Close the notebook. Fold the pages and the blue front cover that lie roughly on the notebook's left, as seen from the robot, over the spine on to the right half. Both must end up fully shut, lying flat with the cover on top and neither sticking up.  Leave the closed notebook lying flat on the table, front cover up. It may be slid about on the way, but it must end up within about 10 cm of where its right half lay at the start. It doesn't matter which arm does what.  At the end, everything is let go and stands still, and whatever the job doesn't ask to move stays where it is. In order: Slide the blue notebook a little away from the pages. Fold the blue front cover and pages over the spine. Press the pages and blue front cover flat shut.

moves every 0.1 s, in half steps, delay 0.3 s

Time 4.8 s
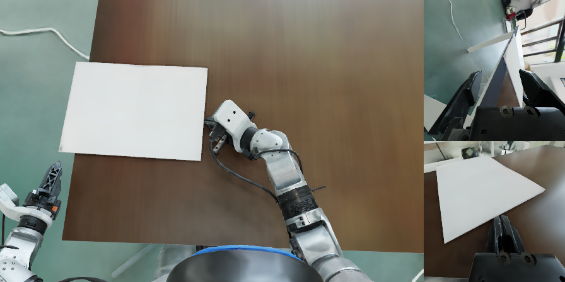C573 R494678315427550546553500585000e544647247 L422675289516540590544415530061e446647218

R487500494
R487500494
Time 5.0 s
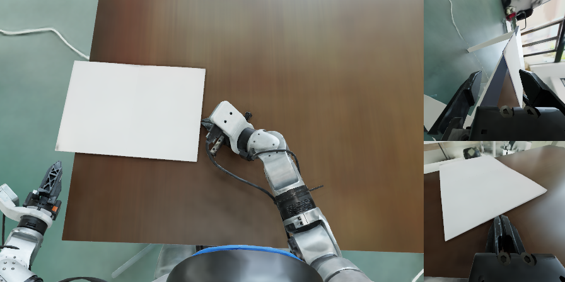C573 R493678315427550546553500585000e544647247 L422675289516540590544415530061e446647218

R487500494
R491500495
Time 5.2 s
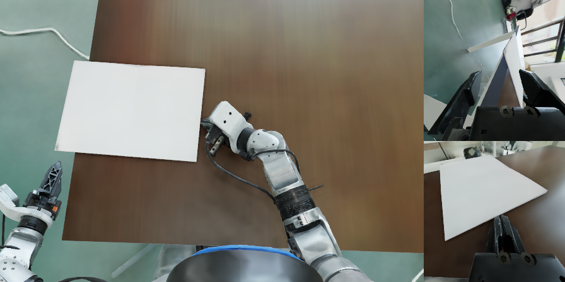C573 R493678315427550546553499585000e544647248 L422675289516540590544416530061e446647218

R492500497
R494500497
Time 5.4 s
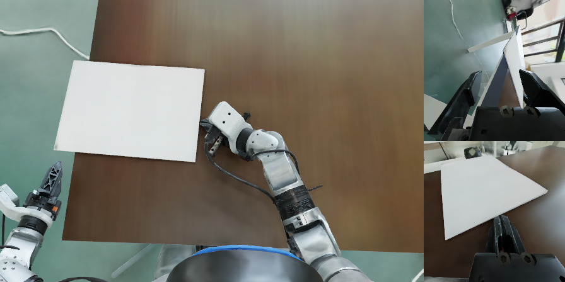C573 R493678314426550545552499585000e543647248 L422675288516541590544416530061e446647218

hold
hold
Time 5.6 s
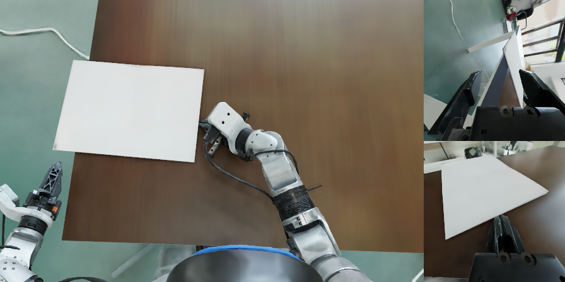C573 R492678314426550545552499586000e543647248 L422675288516541590544416530061e446647218

hold
hold
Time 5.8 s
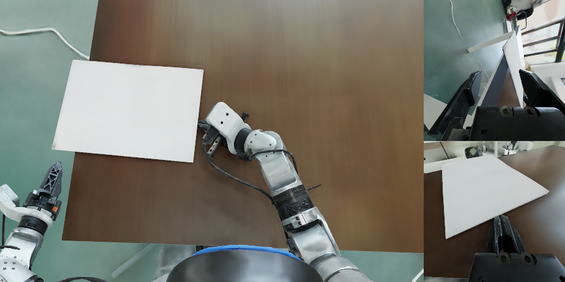C573 R492678314426550545551499586000e543647248 L422675288516541590544416530061e446647218

R506496501 L504500518
R512490503500502500500 L506500535
R545468505500510500500 L510502565
R576448511504518501500 L510506581
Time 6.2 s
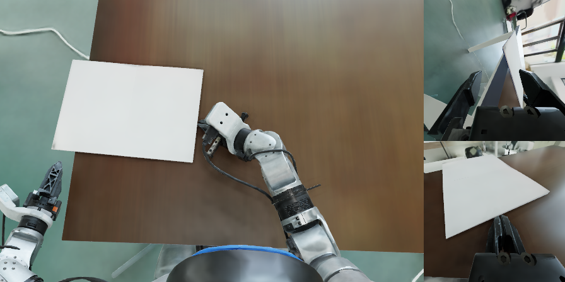C573 R492678314426551544551499586000e543647248 L422675289516540590544415530061e446647219

R615416514508526503514 L507506576
R635392514513530506514 L505508560
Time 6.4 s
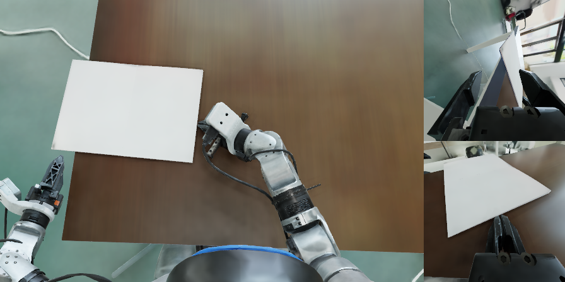C573 R493678312426552543551502586000e544648246 L424675294516539591544415529061e446648223

R649384500515534506524 L502500530504502501488
R654388489515536508515 L498486514512504503488
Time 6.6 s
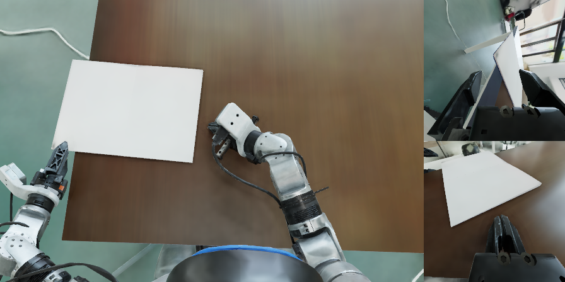C573 R502674313430554548557502582003e548649244 L425675302516539591544415529061e446648228

R656398473515536508522 L497468504522510501475
R659404464515536506515 L499458504526514501480
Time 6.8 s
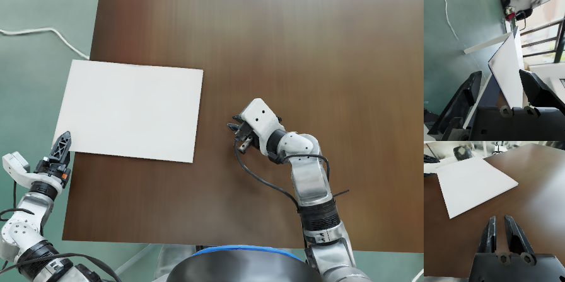C573 R516666313435553555565501576020e553649240 L425676306516539591543415529056e445648231

R659416448515536504522 L502454502530518498470
R660422438514536502515 L508452503532522494479
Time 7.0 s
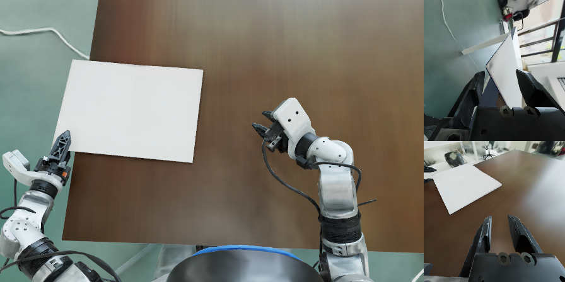C573 R529659310441550563573502568033e558649236 L425673306518534593544413523042e445647231

R660436424514536502522 L510452503526522497477
R659440416516536500514 L512456503518520502487
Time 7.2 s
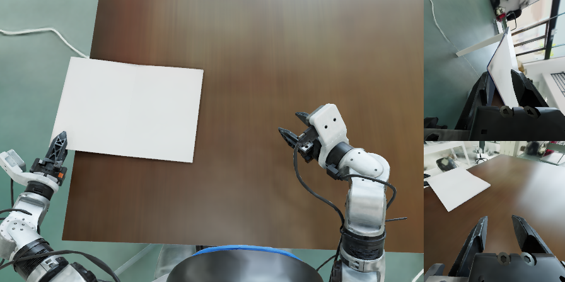C573 R543654306447549569580502560047e562648231 L425670305522526594544411514024e443646231

R637452419516530498522 L514462502510512515495
R616458427516524496515 L512474499501506524500
